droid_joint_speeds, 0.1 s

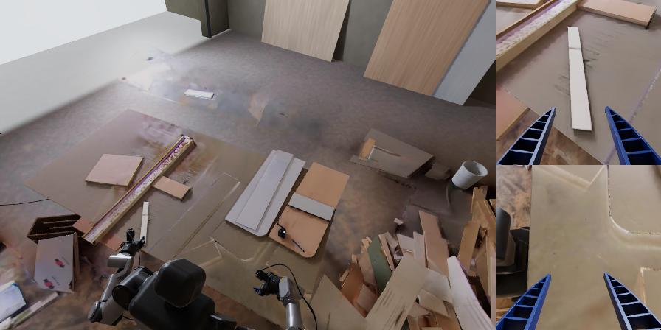R joints -31 -75 40 -92 64 -59 8, 350 -230 117, 6 64 -77, 100 -9 1, 72. L joints 32 27 33 -110 -147 -35 -99, 255 609 102, 68 44 -58, 54 -84 0, 66. Camera -96 -379 1641, 61 30 -74, 44 -90 0

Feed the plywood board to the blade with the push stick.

done
